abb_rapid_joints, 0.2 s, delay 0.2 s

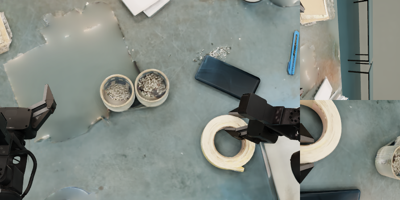R joints 16 -36 1 -121 14 39 64, 336 -245 24, 26 51 -82, 90 -44 0, 35. L joints 17 11 3 -135 10 37 -4, 468 221 189, 96 -15 -23, -16 -99 0, 107. Camera 195 -9 946, 24 -4 -97, -16 -99 0
T_ROB_R: MoveAbsJ [16.4,-35.9,1.1,-121.3,14.2,38.6,63.7], vmax, fine, tool0;
T_ROB_R: g_MoveTo 35.2;
T_ROB_L: MoveAbsJ [16.7,11.0,2.8,-134.9,9.9,36.6,-3.9], vmax, fine, tool0;
T_ROB_L: g_MoveTo 106.6;

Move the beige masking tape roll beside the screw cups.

T_ROB_R: MoveAbsJ [16.2,-35.8,1.2,-127.8,15.2,46.0,65.3], vmax, fine, tool0;
T_ROB_R: g_MoveTo 0.0;
